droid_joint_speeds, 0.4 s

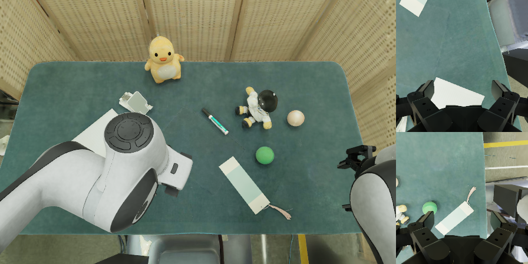R joints -5 -36 -9 -147 -6 110 35, 342 -347 337, -2 0 -100, -100 1 2, 85. L joints -13 -26 -12 -154 -7 127 41, 338 96 238, -2 0 -100, -96 26 2, 85. Camera 233 -6 881, 36 1 -93, 9 -100 2

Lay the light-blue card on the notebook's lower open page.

[-0.03, 0.06, -0.07, 0.08, -0.04, -0.02, -0.09, 0.00, -0.19, 0.70, -0.30, 0.29, 0.11, 0.44, 0.04, 0.00]
